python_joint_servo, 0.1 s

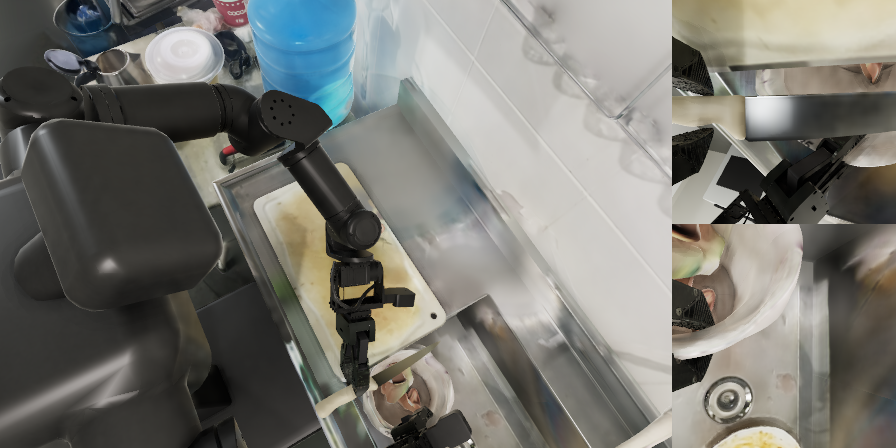R joints 3 -67 44 -105 -80 13 -30, 333 -364 60, 50 -1 -87, -1 -100 1, 9. L joints 114 174 65 -68 156 36 4, 208 -223 163, -40 -73 -55, 5 -62 79, 32. Camera 172 -211 1080, 18 33 -93, 88 -48 0
right.servo_j([0.056, -1.170, 0.762, -1.825, -1.393, 0.227, -0.531])
right.gripper.move(0.009)
left.servo_j([1.987, 3.041, 1.131, -1.180, 2.726, 0.624, 0.078])
left.gripper.move(0.032)

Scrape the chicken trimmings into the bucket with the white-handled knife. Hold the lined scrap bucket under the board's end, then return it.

right.gripper.move(0.000)
left.servo_j([1.974, 3.015, 1.155, -1.235, 2.744, 0.613, 0.113])
left.gripper.move(0.000)
